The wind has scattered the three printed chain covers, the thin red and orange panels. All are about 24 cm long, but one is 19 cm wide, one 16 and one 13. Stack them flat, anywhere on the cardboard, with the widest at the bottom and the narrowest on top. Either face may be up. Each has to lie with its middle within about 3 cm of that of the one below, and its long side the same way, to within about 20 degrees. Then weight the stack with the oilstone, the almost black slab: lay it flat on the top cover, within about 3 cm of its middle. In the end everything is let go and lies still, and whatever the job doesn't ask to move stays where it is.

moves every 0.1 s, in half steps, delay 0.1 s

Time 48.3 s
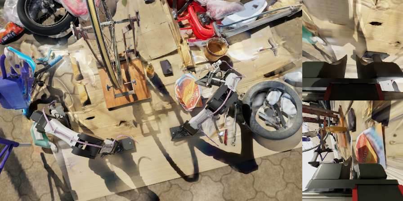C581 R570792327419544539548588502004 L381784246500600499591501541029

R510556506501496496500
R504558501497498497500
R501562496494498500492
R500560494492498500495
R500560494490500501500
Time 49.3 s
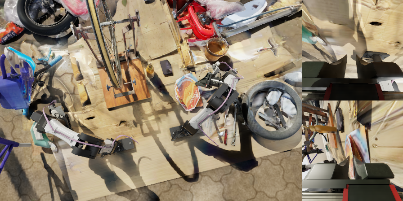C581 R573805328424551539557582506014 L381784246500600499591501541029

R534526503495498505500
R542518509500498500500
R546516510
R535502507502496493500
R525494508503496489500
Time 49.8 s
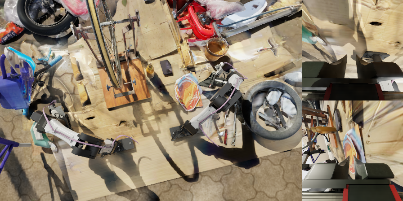C581 R579805328423551539556583502014 L381784246500600499591501541029

R512478505503494482500
R508460506502496479500
R508462508503498482500
R504480507502498491500
R500502506
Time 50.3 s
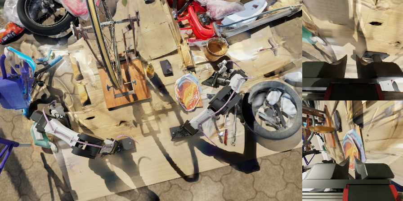C581 R583799328429558540565576504014 L381784246500600499591501541029

R500506506
R498506507
R498506509
R498506509
R498506509
R498506509
R498506509
R498506507
R497508505
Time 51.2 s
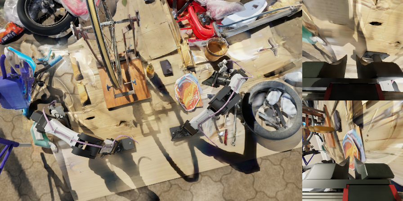C581 R583798328430559540566575505014 L381784246500600499591501541029

R499508502
R499508502
R500510500
R498510501
R498510501
R498510501
R498510501
R498510501
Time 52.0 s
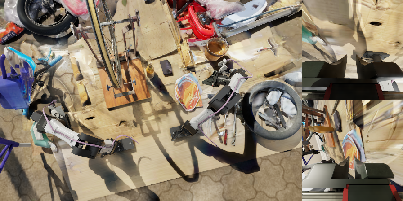C581 R583798328430559540566575505014 L381784246500600499591501541029

R498510501
R500506500
hold
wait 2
R487498512498496492509
R475494524496492487509
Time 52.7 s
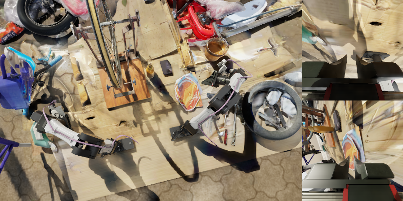C581 R582799328429559538565576504016 L381784246500600499591501541029

R455486540494488479520
R447478548494486473515
R459472539495492474508
R459466539496494472518
R458466543497494468518
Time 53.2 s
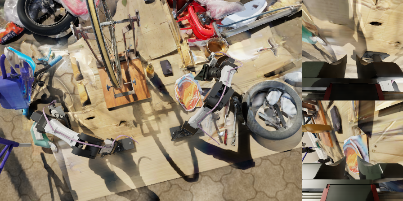C581 R572800336432568526572569509041 L381784246500600499591501541029

R454466544497494468510
R448466544499494465518
R448468544498496463518
R453468540500496465510
R451470541502496464515
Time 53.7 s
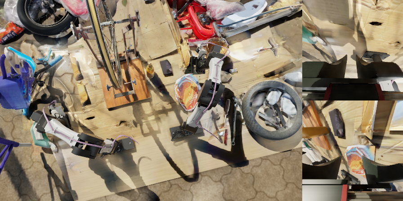C581 R559797345444581517583554515072 L381784246500600499591501541029

R449476539500496463515
R450482537500498465509
R447492534499498465500
R448506529496500464500
R450508529496500464500
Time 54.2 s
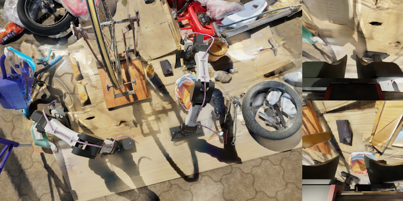C581 R544792353461591515591535524086 L381784246500600499591501541029

R446508530500500463500
R444508530504500462500
R448508529504500463500
R461526523503502468500
R479538521505504474500
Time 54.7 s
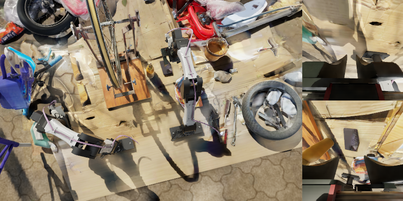C581 R529793358479597512594516531086 L381784246500600499591501541029

R492544517504506478500
R496538516505506482500
R500528508503504487500
R505528503501504489500
R509530502500504494500
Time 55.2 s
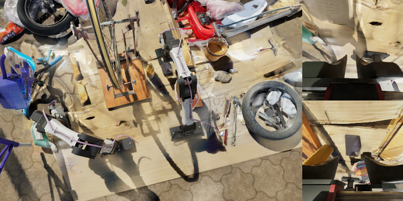C581 R524799360489598515595506532086 L381784246500600499591501541029

R510534497498504494500
R510534493496504495500
R510532493496504495500
R509532493496504495500
R509532493496504495500
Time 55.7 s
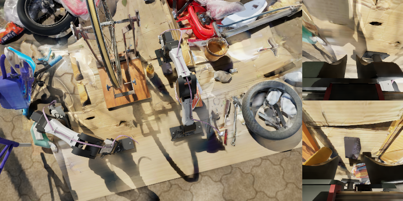C581 R524802361489598516595505532086 L381784246500600499591501541029

R509528495496504495500
R510522493496504495500
R509518493498504494500
R509516495498504494500
R509514495498504494500
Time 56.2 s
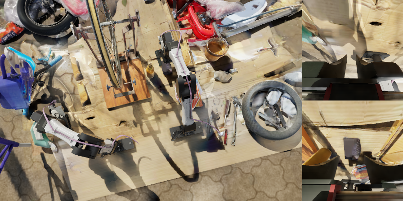C581 R524804361490598515595505532086 L381784246500600499591501541029

R509514495
R507514496
R507514494
R507514494
R507512494
R507512494
R507512496
R507512496
R507512496
R507512496
R507512496
R507512494
R505508496
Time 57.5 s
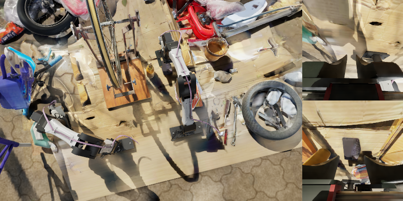C581 R525805361491598515595504531086 L381784246500600499591501541029

R503504497
hold
hold
hold
hold
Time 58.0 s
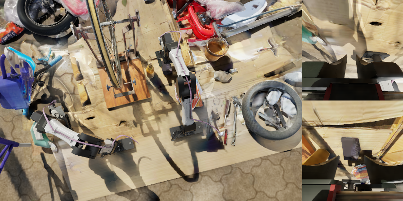C581 R525806360492599514595503530086 L381784246500600499591501541029

hold
hold
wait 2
R499500504502502499500
R498504507501504498500
R495508505501506496500
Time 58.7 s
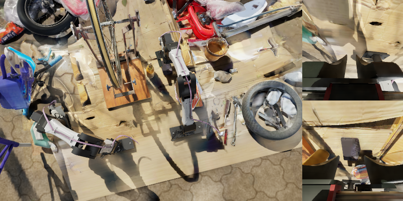C581 R525807360492599515595503530086 L381784246500600499591501541029

R496512507500508494500
R496518507501506496500
R498520509
R500516506
R502520499
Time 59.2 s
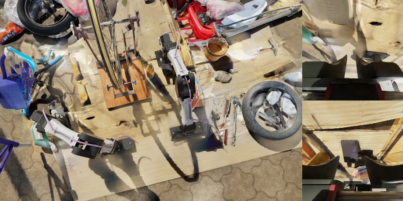C581 R524808361495598517596500527086 L381784246500600499591501541029

R503524497
R501522498
R501524498
R501526498
R503526495
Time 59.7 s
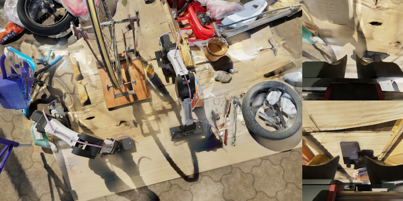C581 R524811362495598517597500526086 L381784246500600499591501541029

R503526495
R501526498
R501524498
R503526495
R503528495
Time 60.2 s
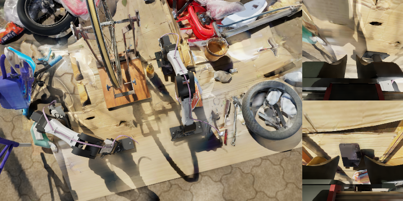C581 R524813362495598517597500526086 L381784246500600499591501541029

R501526498
R503526497
R503528497
R500500500500500500500
hold
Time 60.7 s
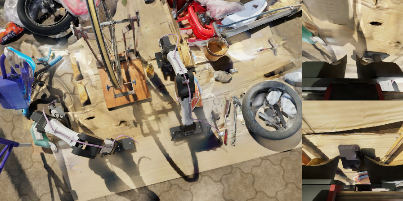C581 R524815362495598517597500526086 L381784246500600499591501541029

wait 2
R500498500
R500494500
R500496500500500500460
R501496502500500500460
R501496502500500500460
R501496502500500500460
R501494502500500500460
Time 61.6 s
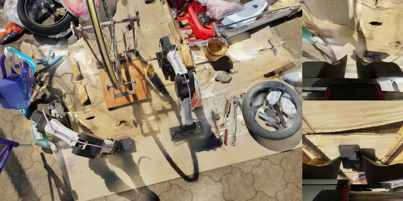C581 R524815362495598517597500526071 L381784246500600499591501541029

R501486502
R501478502
R501454504
R498430509
R497414518509500502490
R494408524511500503490
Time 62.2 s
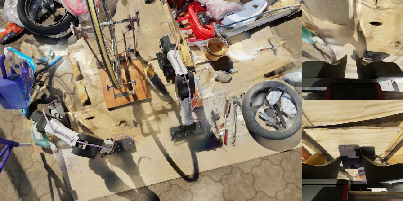C581 R525811359497599512597500526071 L381784246500600499591501541029

R495428520511500503490
R493448521511500503490
R496464516509500504490
R496466514509500504490
R496468514509500502490
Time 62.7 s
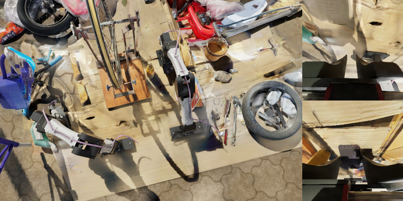C581 R525805360496599513597500526071 L381784246500600499591501541029

R497468513509500502490
R496468514509500504490
R496468514509500504490
R497468513509500504490
R496468514509500504490
R496468514509500504490
R496468514509500504490
R497468513509500504490
R496468514509500504490
R496468514509500504490
R497468513509500504490
R497468513509500504490
R496468514509500504490
R496468514509500504490
R496468514509500504490
R496468514509500504490
R497468513509500502490
R496472509507500502490
R499478504
R500482500
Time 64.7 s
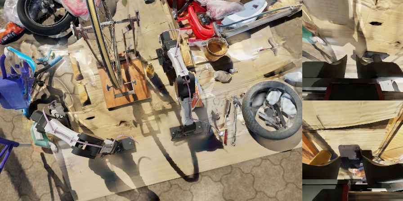C581 R524803362496599516597500526071 L381784246500600499591501541029

R500482500
R515478486
R531474469
R548474447
R559476438
R562484441498498501490
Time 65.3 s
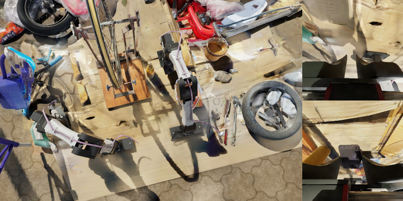C581 R527801356496598517597500526071 L381784246500600499591501541029

R562490439
R560496433
R561496427
R544496448
R542498449
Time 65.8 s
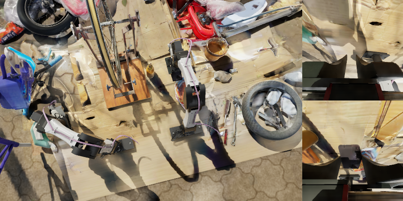C581 R539798344497598517597499525071 L381784246500600499591501541029

R543504440499494502490
R555504422495496504490
R539500446
R537502448
R540508437499494502490
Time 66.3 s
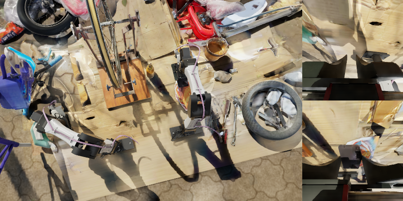C581 R548796334497598518597499525071 L381784246500600499591501541029

R551510421497496503490
R536506444
R535510447499494502490
R538516437497494503490
R537516438495496504490
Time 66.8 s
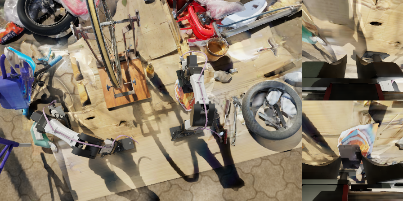C581 R556796323497598519597499525071 L381784246500600499591501541029

R526526453497494503490
R516540460497494503490
R509554466495494504490
R506558476493496504490
R501550483495496504490
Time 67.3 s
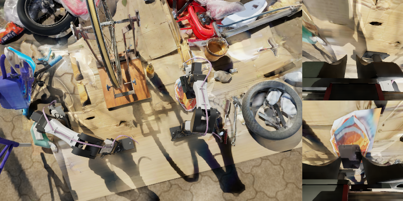C581 R561801316497598520597498525071 L381784246500600499591501541029

R499546482493498504490
R500544477491498505490
R498542480489498505490
R498540480488498503490
R498538480488498503490
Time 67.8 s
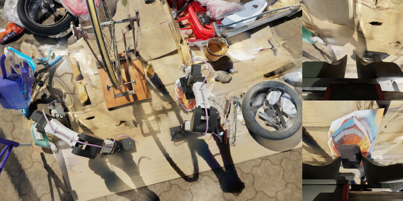C581 R561806317497597522597497525071 L381784246500600499591501541029

R500532477488498503490
R500528479488498503490
R498526480491498505517
R499524482491498505517
R498524480491498505515
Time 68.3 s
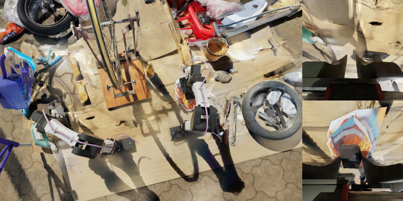C581 R561807317497598522597498526078 L381784246500600499591501541029

R498524480490498503500
R500524479490498503500
R500524479490498503500
R500524479490498503500
R500512479490498503500
R500500479490498503500
R499470482491498505500
R500442492
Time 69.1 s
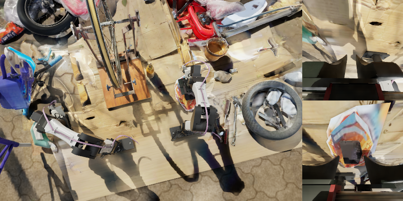C581 R561807314496598517597499526086 L381784246500600499591501541029

R501416510
R501406518509498502500
R500436515507500502500
R501470510
R501492502
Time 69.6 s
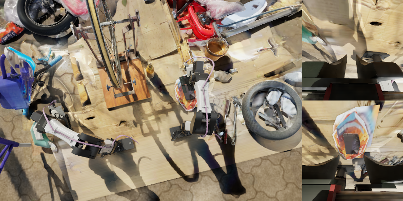C581 R561793314496598517597499526086 L381784246500600499591501541029

R500496500
R500496500
R500496500
R500496500
R499496502
R499496502
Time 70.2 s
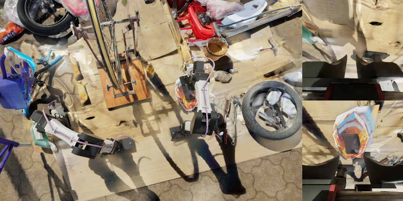C581 R561793314496598517597500526086 L381784246500600499591501541029

hold
hold
hold
hold
hold
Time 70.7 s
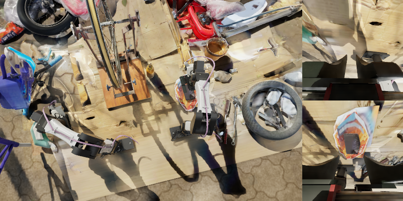C581 R561793314495598517597500526086 L381784246500600499591501541029

hold
hold
hold
hold
hold
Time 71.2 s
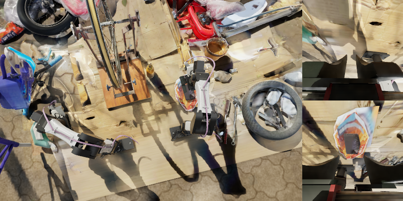C581 R561792314495598517597500526086 L381784246500600499591501541029

hold
hold
hold
hold
hold
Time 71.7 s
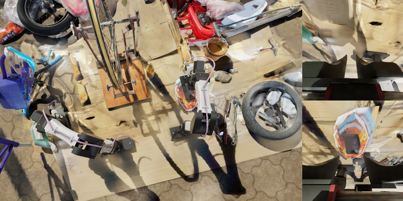C581 R561792314495598518597500526086 L381784246500600499591501541029

done
